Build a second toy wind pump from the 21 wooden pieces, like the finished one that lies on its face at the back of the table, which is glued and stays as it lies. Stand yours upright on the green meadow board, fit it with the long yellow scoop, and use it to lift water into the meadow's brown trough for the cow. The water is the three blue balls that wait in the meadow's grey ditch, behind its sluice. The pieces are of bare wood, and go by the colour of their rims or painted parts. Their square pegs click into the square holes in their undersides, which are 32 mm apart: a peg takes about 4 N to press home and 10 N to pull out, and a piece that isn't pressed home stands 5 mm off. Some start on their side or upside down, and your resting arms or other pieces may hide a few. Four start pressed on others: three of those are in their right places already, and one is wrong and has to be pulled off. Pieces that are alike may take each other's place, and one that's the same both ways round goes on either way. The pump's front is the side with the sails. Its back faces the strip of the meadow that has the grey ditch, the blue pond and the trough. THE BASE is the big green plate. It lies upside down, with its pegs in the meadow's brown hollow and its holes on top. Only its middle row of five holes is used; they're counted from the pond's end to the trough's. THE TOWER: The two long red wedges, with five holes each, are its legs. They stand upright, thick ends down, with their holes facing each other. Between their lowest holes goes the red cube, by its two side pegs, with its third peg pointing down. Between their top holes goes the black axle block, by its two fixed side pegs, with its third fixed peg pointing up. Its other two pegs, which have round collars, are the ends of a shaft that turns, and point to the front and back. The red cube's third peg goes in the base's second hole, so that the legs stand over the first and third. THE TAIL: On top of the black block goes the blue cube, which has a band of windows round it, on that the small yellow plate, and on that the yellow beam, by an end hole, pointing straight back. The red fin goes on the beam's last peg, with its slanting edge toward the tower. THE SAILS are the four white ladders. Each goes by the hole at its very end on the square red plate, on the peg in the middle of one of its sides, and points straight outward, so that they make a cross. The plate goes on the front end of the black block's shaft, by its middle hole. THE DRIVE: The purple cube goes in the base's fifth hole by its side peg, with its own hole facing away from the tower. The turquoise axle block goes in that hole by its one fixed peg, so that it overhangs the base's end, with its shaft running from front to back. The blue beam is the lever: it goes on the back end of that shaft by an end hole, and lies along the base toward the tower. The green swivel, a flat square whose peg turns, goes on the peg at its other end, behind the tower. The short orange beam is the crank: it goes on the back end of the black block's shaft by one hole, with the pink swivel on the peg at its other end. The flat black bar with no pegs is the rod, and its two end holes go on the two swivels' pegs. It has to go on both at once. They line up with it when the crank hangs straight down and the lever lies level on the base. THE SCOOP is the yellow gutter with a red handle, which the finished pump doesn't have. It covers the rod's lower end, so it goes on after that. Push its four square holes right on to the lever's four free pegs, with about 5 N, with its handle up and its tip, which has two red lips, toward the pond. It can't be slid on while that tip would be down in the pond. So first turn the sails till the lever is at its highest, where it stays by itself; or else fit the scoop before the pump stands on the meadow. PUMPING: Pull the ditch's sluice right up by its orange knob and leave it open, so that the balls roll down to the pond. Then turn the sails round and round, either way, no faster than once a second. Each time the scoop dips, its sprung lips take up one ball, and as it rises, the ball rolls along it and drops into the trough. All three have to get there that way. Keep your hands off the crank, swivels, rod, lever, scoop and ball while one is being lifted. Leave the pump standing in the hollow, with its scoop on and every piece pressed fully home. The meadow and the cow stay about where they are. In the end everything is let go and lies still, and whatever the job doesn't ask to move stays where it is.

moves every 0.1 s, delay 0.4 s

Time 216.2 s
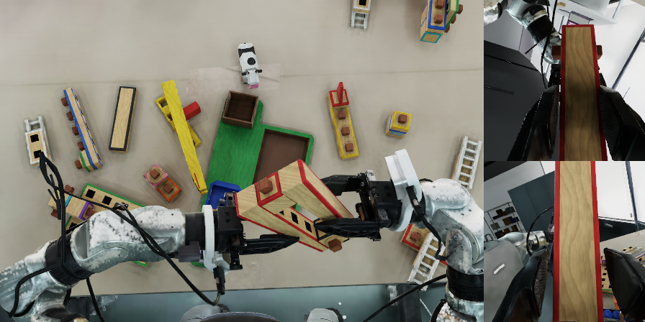C572 R527658285402481496489535593050e578685252 L520669284598515510485531594031e436676264

R516498497505502499500 L485492494478505499490
R512495494507502499500 L485492493477505499490
R508493494508502499500 L485492492476505499490
R504492492510502499500 L484492492476506499490
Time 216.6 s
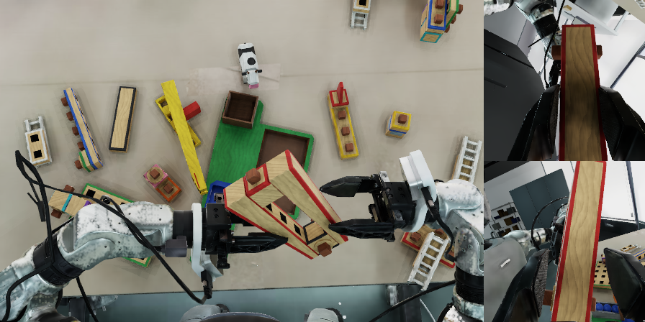C572 R532658285402480495488535593050e580684250 L516668283598517505487549586031e434673261

R502491491510502499500 L484492492476506499490
R500491490510502499500 L484492493476506499490
R498490491510502499500 L484492493475505499490
R497491491510502499500 L485492494475505499490
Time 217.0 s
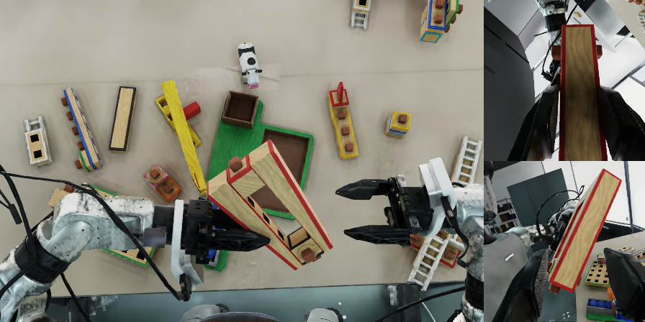C572 R536657283402481496490528596050e581683247 L511666281599516496491570571031e432670259

R497494493509502499500e502499494 L485491493476505498490
R497497495509502499500 L486491494476505498490
R496498496509502500500 L487492494476505498490
R496501497510502500500 L490492495475505498490
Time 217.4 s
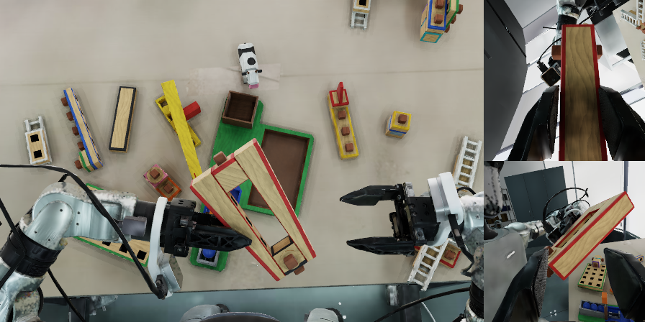C572 R536653279402483496493516598050e582683246 L505664279598514487494587549031e431667258

R497504499509502499500 L492492496475505498490
R497507502509503498500 L495493497475505498490
R497508503509503499500 L497494499475505498490
R496510503509503499500 L501495500475505498490
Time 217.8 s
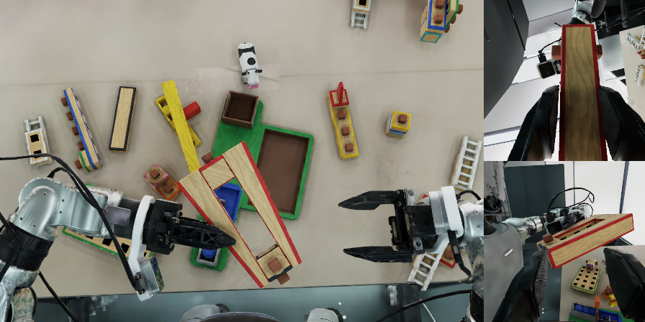C572 R535652277401484496495506600050e582683244 L501662277598509481497596527031e430664257

R496512503509502498500 L503494500475505498490
R496515505509502498500 L505495501476504498490
R496517506509502498500 L507495501476504498490
R495520508508502498500e496508497 L508496502475505498490
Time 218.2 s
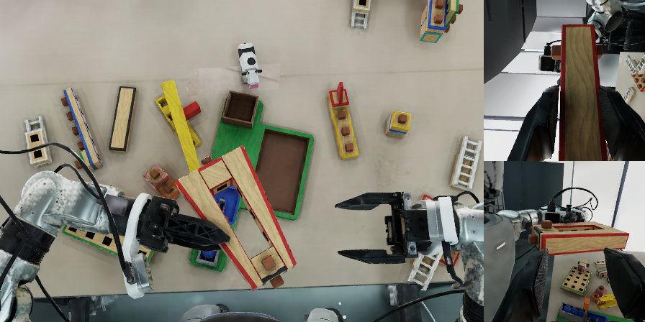C572 R534654276401484497498493600050e581686244 L500660276597501474498600496031e431662258

R495522509508502498500e496507497 L509495502475505497490e503508506
R495524510508502498500 L509495503476504497490e503509505
R496524511508502498500 L509494502477504497490
R495524510507502498500 L509492502478505498490
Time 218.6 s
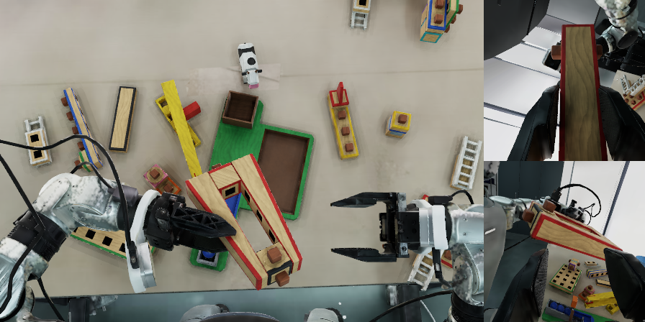C572 R533657277401484497500483599050e579690244 L501660276596494471498596472031e432661260

R495522510507502498500 L509495502477505498490
R494520508507501498500e497504501 L509495503477504498490
R494519508506501498500e499500500 L509496502478504498490
R495514505504500498500 L506496501485503498490
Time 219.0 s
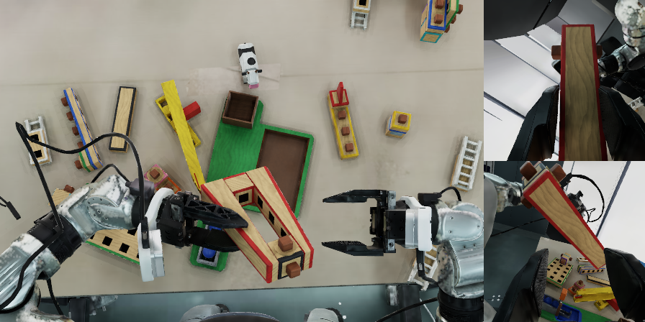C572 R531665281401485498502472596050e577693244 L505659277594483470497582443031e434664262

R495512504503501499500 L505496500488503498490
R495511503503501499500 L504496500489503499490
R495510504503500499500 L505496500489503499490
R496508503e503496501 L503497500492502498490
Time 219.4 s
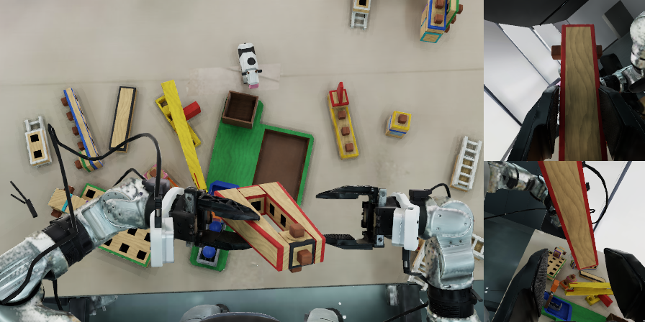C572 R530671283401487499504464593050e575695244 L508658278592474472495564424031e435664264

R494507502e505494500 L503497499493502498490
R492504500501500500500 L503497499493502498490
R490503500 L504498500491502499490
R493503499 L502497499494502499490
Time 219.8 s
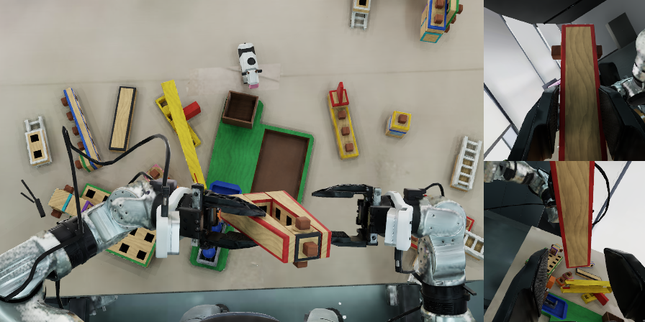C572 R529674285401487500505460592050e574696244 L510658279592470474494555416031e435664264

R495503499 L501498499497502499490
R497502499 L500497498
R497502499 L500497498
R497502499 L499497498
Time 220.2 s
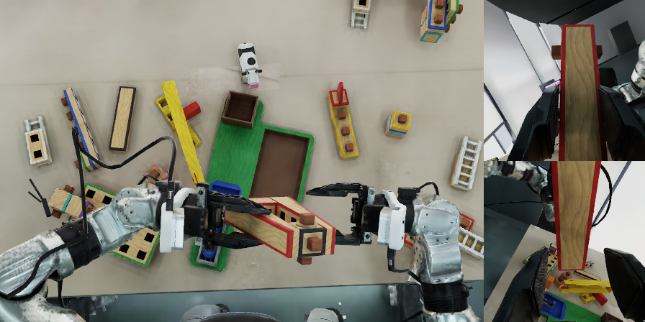C572 R527675285401487500505459591050e575695244 L511657279591467476493546411031e436665265

R497502499 L499497498
R498502499 L500498498
L500498499
hold
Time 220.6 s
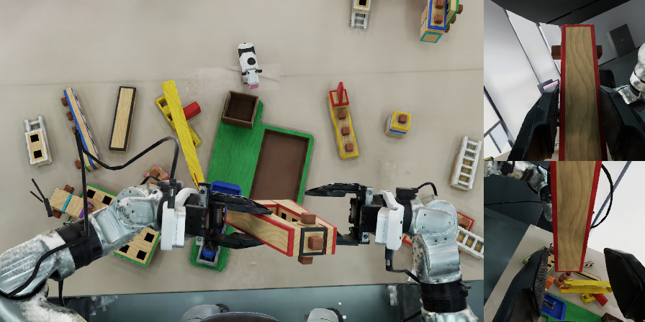C572 R526676285401487500505459591050e575695244 L511657279591466476492544411031e436665265

hold
hold
hold
R491500501
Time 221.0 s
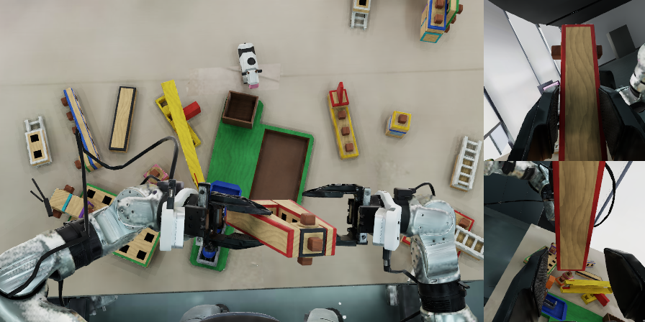C572 R526676285401488500505459591050e575695244 L511657279591466475492545411031e436665265

R484500501
R481500501499500499500
R486501501
R489501501
R490500501
R490499500
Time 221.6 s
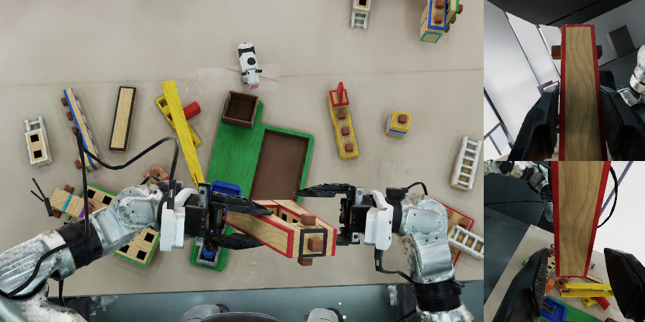C572 R523676285401488500505459591050e574696245 L511657279590466475492545411031e436665265

R491499500
R491500500
R491500501
R493500501
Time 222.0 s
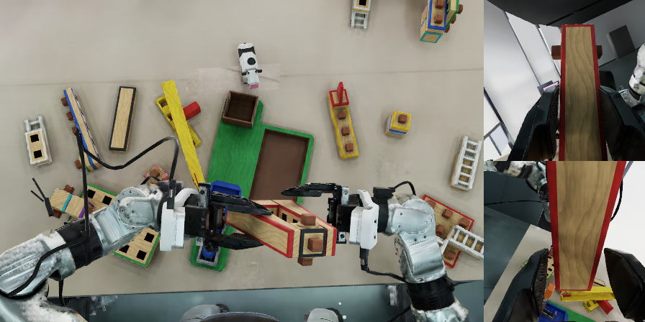C572 R518676285401489500505459591050e573696246 L511657279590466475492545411031e436665265

R496500501
R499500500
hold
hold
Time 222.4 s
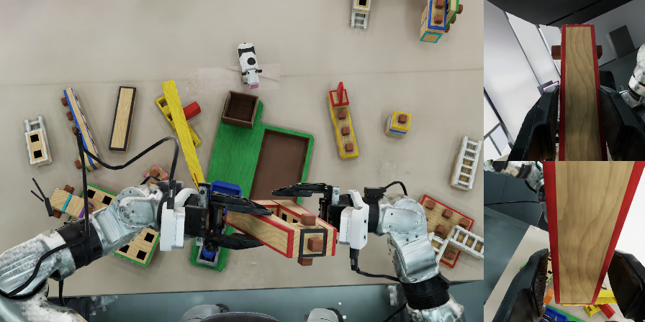C572 R515676285401489500504459591050e572697247 L511657279590466475492545411031e436665265

hold
R500499500500501500460
R500499500500501500460
R500500500500500500464
R501500500500500500469
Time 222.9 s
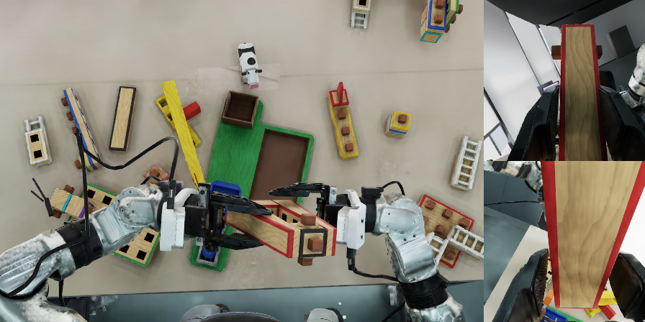C572 R515676285401489500504459591050e572697248 L511657279590466475492545411031e436665265

R501500500500500500469
R500500500500500500469
hold
hold
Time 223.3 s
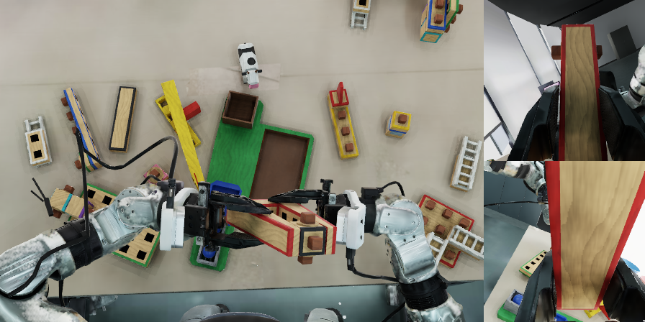C572 R514676285401488500505460591032e572697247 L511657279590465476493544411031e436665265

hold
hold
L500500499500500500521
L500500500500500500521
L500500500500500500516
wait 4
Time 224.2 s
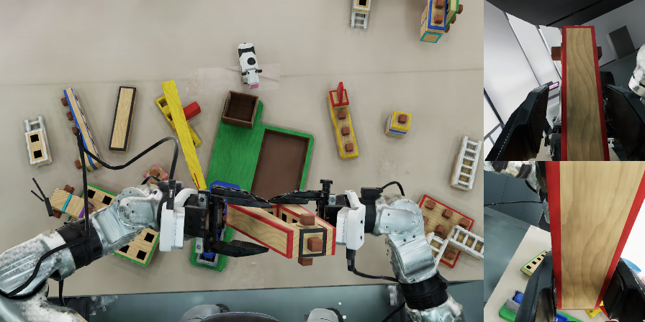C572 R514676285401489500504460591031e572697247 L511656279590465475492545411050e436665265

R495503501498501500490 L487506504500499500500
R489507501497503499490 L473511507499498500500
R484510500496503498490 L463514510496493501500
R482511499496502497490 L462514509494489502500
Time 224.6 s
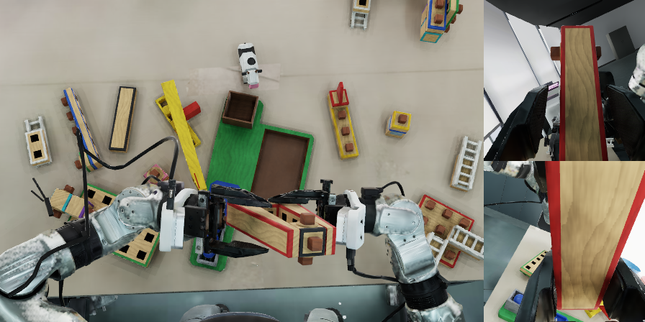C572 R514676285401489500505460591031e572697247 L511656279590465475492545411051e436665265

R485509499496501498490 L470511506494491501500
R482510499496502498490 L471511504492489501500
R478512499495503498490 L468512506490486502500
R473515499494503497490 L464513506488482503500
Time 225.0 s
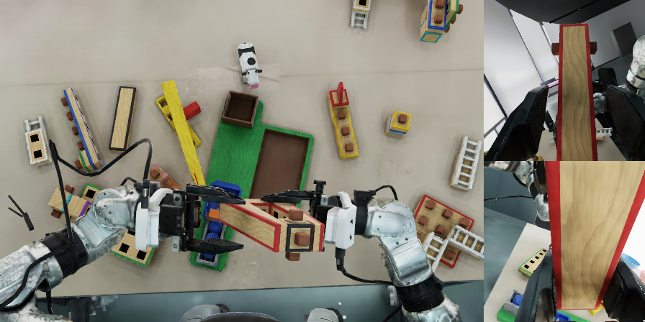C572 R511678286401490505508463593031e572698247 L502660281592466480497543410051e432665260

R471516499494504496490 L466513506488483503500
R470517499494504496490 L466514505488483503500
R470517498493504496490 L465514506487482503500
R470517499493504496490 L465514506487482502500
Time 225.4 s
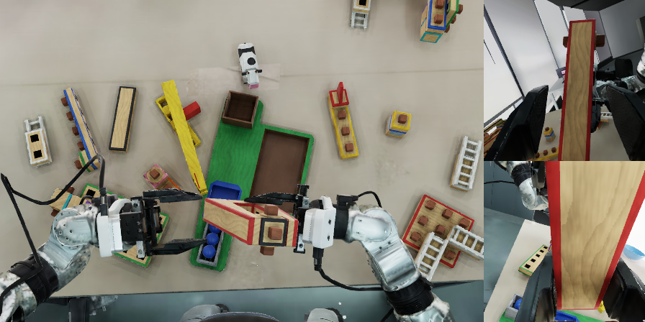C572 R506681286401493509511468594031e570699247 L491664283595468496509537407051e427664251

R470517498494504495490 L465515506487482502500
R470517498494504496490 L465516506487482503500
R470517497494504496490 L464516506487481503500
R470517498494504496490 L464517507486481503500
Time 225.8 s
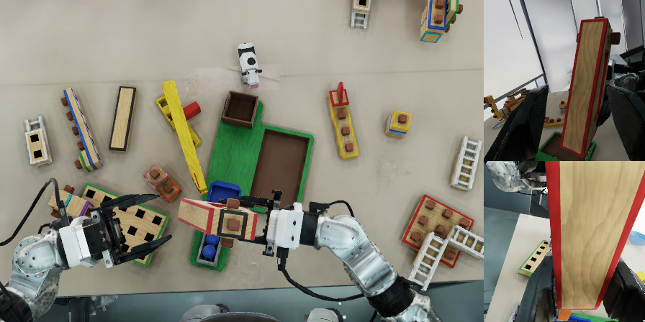C572 R495687287401499517517477596031e566701249 L477668285593474524531524408051e425659239

R470518498493503496490 L463518507486481503500
R470518499493504496490 L462518506486480503500
R470518498494504496490 L461519506486480503500
R471518498494504495490 L461519506486480504500
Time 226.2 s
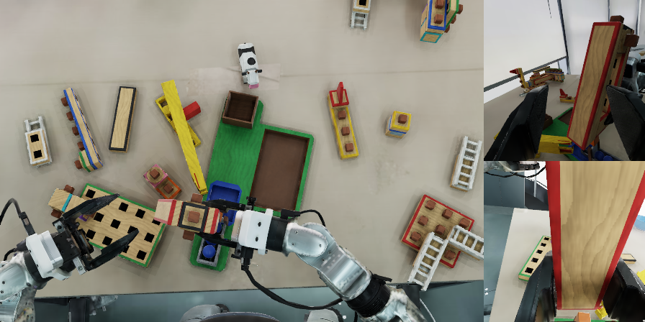C572 R485693288403506523522484596031e560704251 L465672287586482547550515415051e426655231

R471518498494503495490 L460519506486480504500
R472517497495503496490 L459519505487480504500
R473516497495503497490 L459519505487479504500
R476514497496502497490 L459518504487479504500
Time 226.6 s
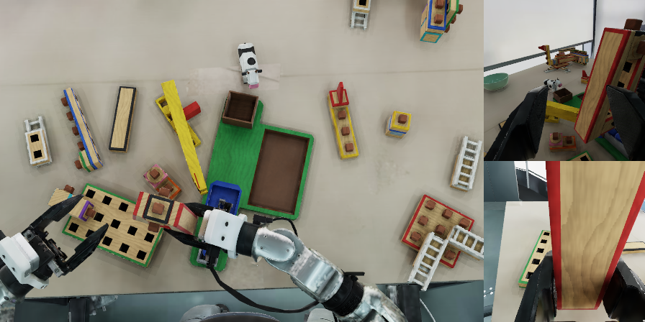C572 R475700288405514529528492596031e553706253 L453676289574493567568506427051e427652226

R479511497497502498490 L462517503488481504500
R484507496 L472513502491486502500
R486505495500500500490 L476512501492488502500
R487504495500499500490 L477510500492489502500
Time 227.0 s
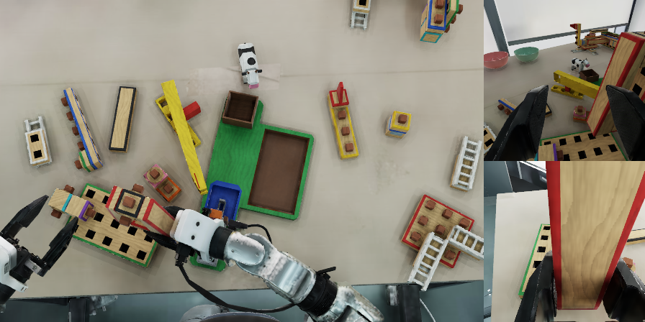C572 R467706289408521534534498594031e545708254 L440681291556506582583501444051e429650223

R487502495e494499503 L478509500493490503500
R489501495500498501490 L482504501496492503500
R490499494 L484502501497493502500
R491498493501498502490 L485505499496493502500
